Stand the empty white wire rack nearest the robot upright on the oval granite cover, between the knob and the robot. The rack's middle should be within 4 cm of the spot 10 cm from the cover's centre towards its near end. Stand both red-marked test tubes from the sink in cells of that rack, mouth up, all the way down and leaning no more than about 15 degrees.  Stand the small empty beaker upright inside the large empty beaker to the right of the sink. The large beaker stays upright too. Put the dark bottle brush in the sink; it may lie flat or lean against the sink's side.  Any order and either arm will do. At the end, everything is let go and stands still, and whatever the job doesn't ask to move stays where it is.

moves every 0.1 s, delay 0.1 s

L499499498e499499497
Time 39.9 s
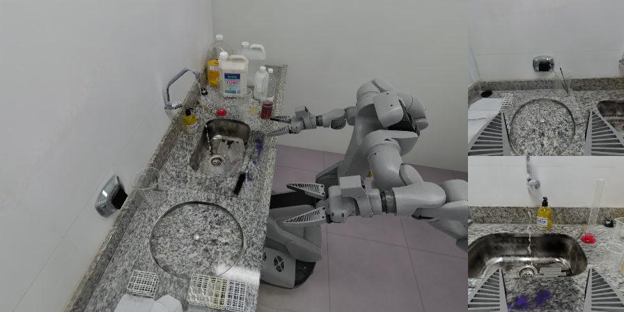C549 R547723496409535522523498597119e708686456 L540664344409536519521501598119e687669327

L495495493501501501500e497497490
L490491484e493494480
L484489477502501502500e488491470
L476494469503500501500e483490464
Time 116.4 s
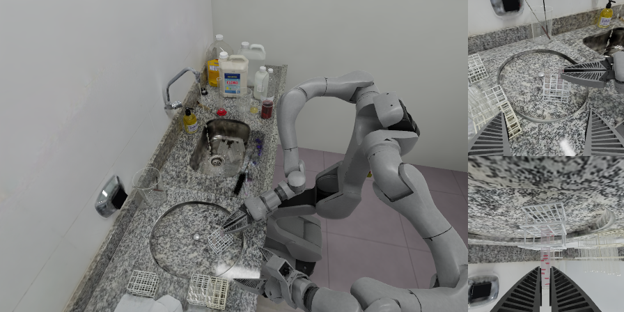C549 R491727350415528455547499412012e558657460 L513712315442564551567500575118e645658284

R501505499e502517509
R501505499e503520511
R499510503
R500507501
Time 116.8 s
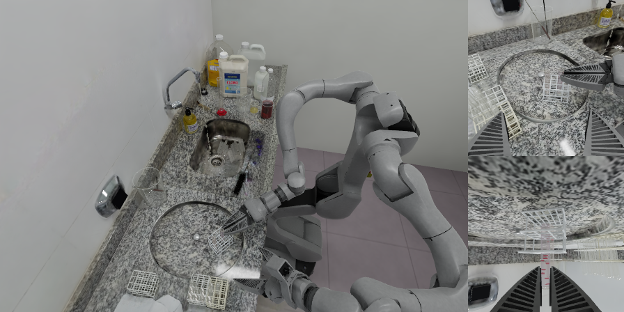C549 R491729350415528455547499412012e559662462 L513712315442564551567500575118e645658284

R501502499
R501501499e501506504
Re501506504
hold
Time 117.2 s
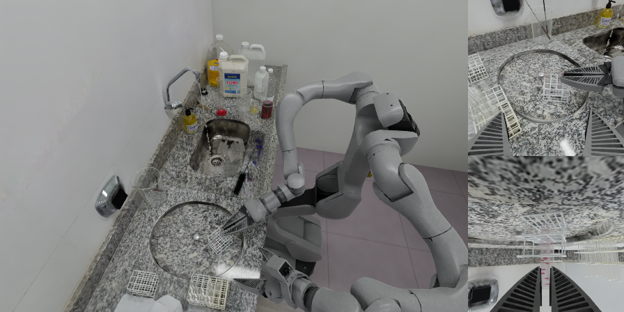C549 R491730350415528455547499412012e559664463 L513712315442564551567500575118e645658284

hold
R501498498
R501498499
hold
hold
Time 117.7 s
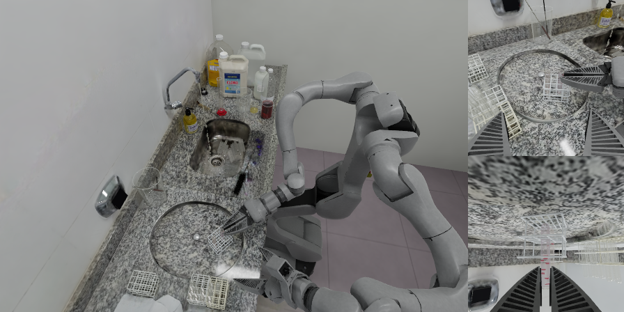C549 R491730350415528455547499412012e559665463 L513712315442564551567500575118e645658284

hold
R500500500501500500515
R500500500501500500515
R500500500500500500510
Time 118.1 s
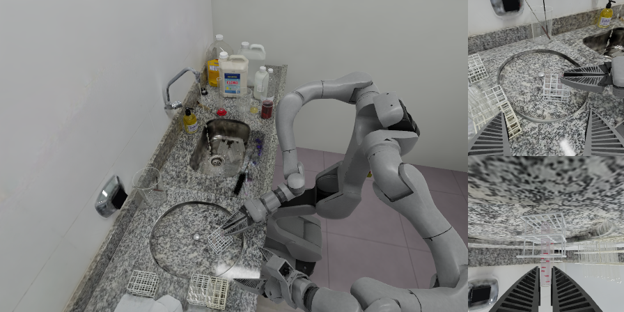C549 R491730350415528455547500412020e559664463 L513712315442564551567500575118e645658284

hold
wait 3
R506478503
R512456506
R506466505
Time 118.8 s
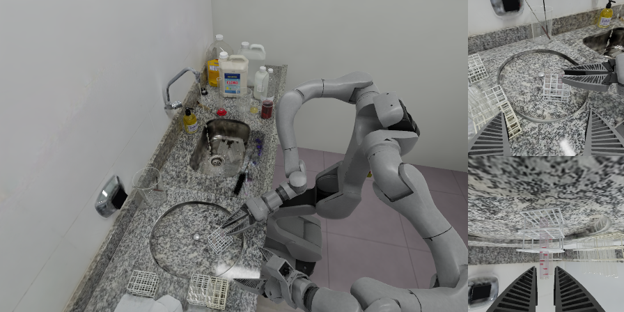C549 R494725350416528455547499412025e559662464 L513712315442564551567500575118e645658284

R499489504e499495507
R498500503e500503504
hold
hold
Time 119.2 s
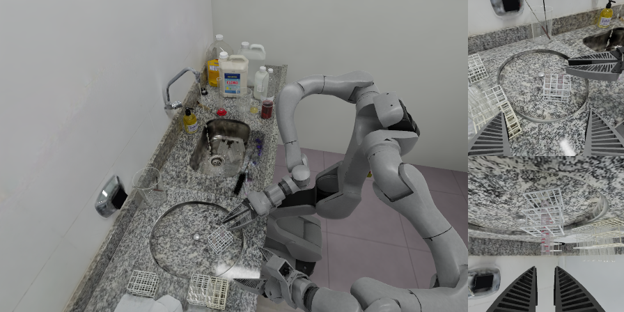C549 R494719352415528455547499412025e558657466 L513712315442564551567500575118e645658284

hold
R500499511502506495512
R499498522503511490512
R498496522503511489513
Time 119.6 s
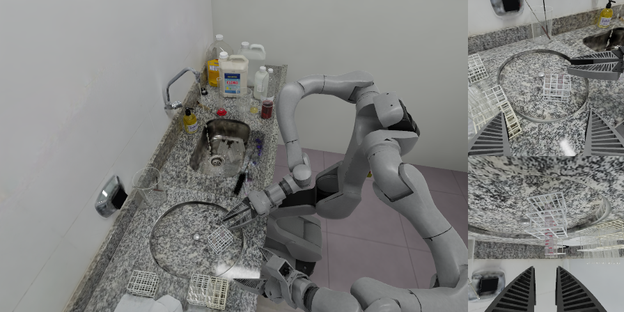C549 R494719355414533460542498409033e558656466 L513712315442564551567500575118e645658284

R497497521503511491508
R498496522503511491510
R499497522502511490507
R499497524501513490506e499478493
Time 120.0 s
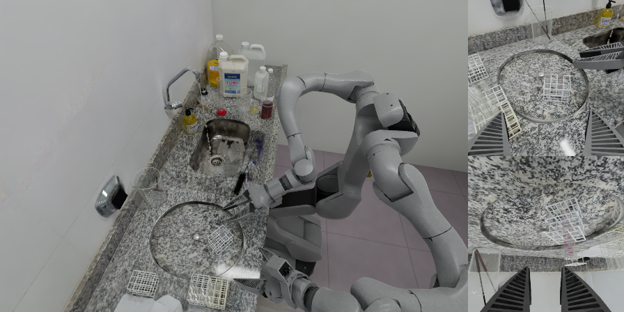C549 R494718363415547476526496403046e557651465 L513712315442564551567500575118e645658284

R499498526501514489500e500469489
R498491523499514490500
R498491523498515491500
R499496526498516490500e502473491
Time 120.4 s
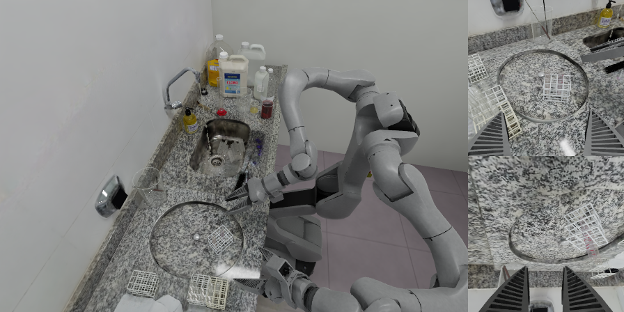C549 R495719374422562492506495400050e557643462 L513712315442564551567500575118e645658284

R499494524497516491500e503475492
R499493522496516491500
R501495522496517491500
R502499524496517491500e502485498
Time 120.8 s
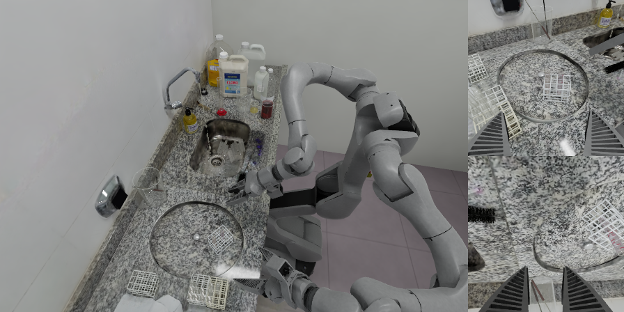C549 R497719384432573507482493402050e558635461 L513712315442564551567500575118e645658284

R501497522495517492500
R501497520493517493500
R503500522493518492500
R504502522493518493500e501491505
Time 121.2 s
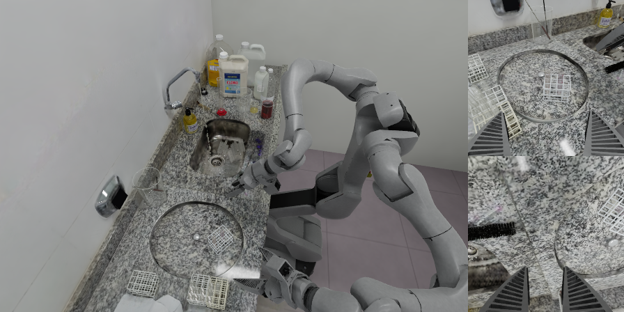C549 R499720394445582516459490410050e558632461 L513712315442564551567500575118e645658284

R503500521493518493500e501491505
R501500520493518494500
R501501518492518495500
R505504519492518494500
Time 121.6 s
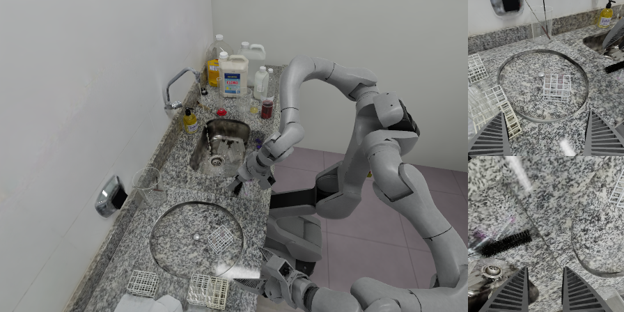C549 R501721402459589520437488423050e558630464 L513712315442564551567500575118e645658284

R506506519491518494500e501494512
R506506518491518494500e502491512
R500501518492518496500
R501503517491518496500
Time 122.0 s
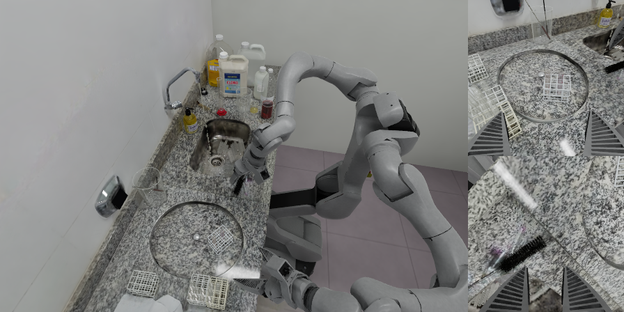C549 R505724409472594518419487442050e558630469 L513712315442564551567500575118e645658284

R504506515490518496500
R506508515491518496500e501499518
R505508515491518496500e502497517
R500504516491518497500
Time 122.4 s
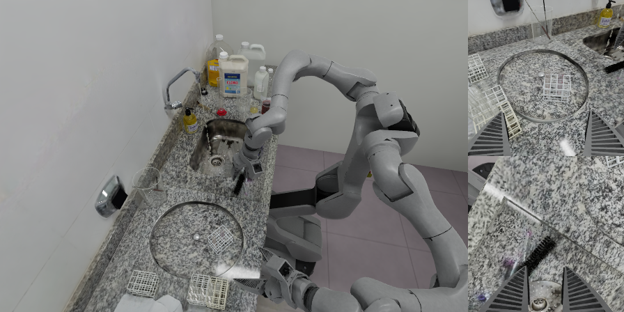C549 R508727413482598512408487462050e558632475 L513712315442564551567500575118e645658284

R502505515490518497500
R505509515490518496500
R505510515491518496500e504513523
R504509513492516497500e504509520
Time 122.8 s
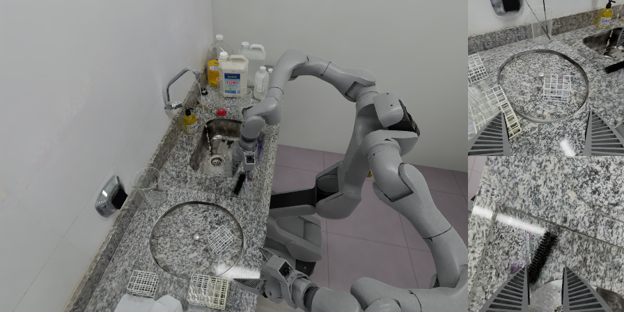C549 R508728418488599502402488487050e559636484 L513712315442564551567500575118e645658284

R501505511493513498500
R502505510494512498500
R503507510494511497500
R504508510494511497500
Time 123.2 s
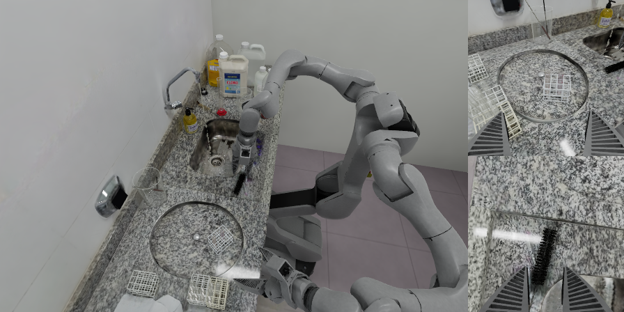C549 R510731422491599493401492509050e561641491 L513712315442564551567500575118e645658284

R503507509494511498500e506507515
R503507508496509498500e505501512
R498503508497507499500
R498502506496507499500
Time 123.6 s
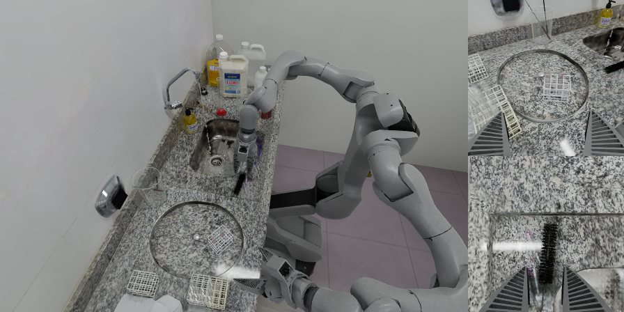C549 R511734425493599486402497522050e563645497 L513712315442564551567500575118e645658284

R500504507496508499500
R502505507496508498500e506499512
R503505506497506498500e505493510
R494497504499503501500
